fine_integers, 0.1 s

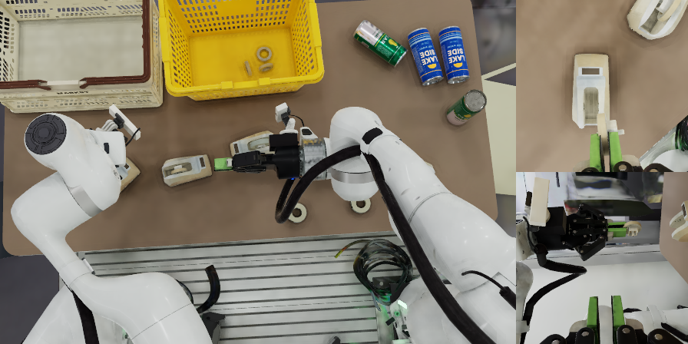R 336 72 213, 0 100 0, 0 0 -100, 14. L 346 328 177, 0 0 -100, -66 -75 0, 7. Camera 112 1 1420, 17 0 -99, -6 -100 -1
33554,7219,21296,-15735,56,20,1386,34562,32842,17691,29399,-11048,79,669

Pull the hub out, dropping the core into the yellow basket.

33567,7219,21273,-15742,65,25,1376,34007,26654,22445,30592,-7555,45,0
